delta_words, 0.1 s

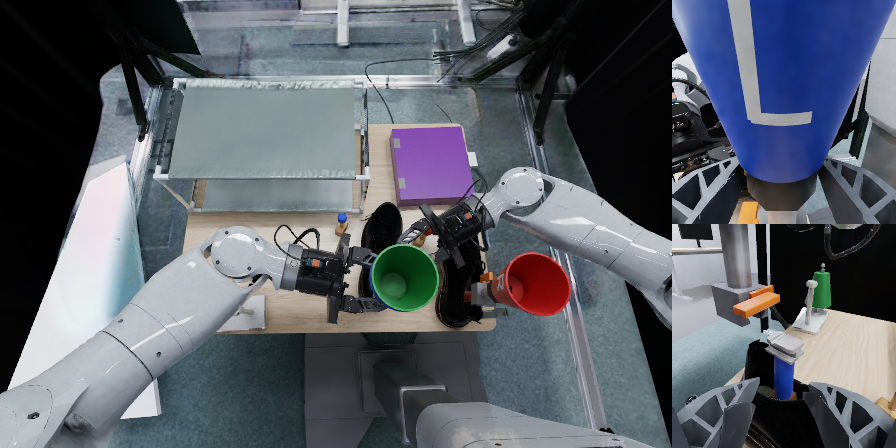R 149 653 149, -83 33 -44, -47 0 88, 39. L 92 536 67, 96 21 -17, -17 0 -99, 45. Camera 792, 0 95 32, 100 0 0

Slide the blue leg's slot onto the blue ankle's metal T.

R left 7 down 3 near 4 tipaway 0 open 1 L right 0 tipaway 0 close 45
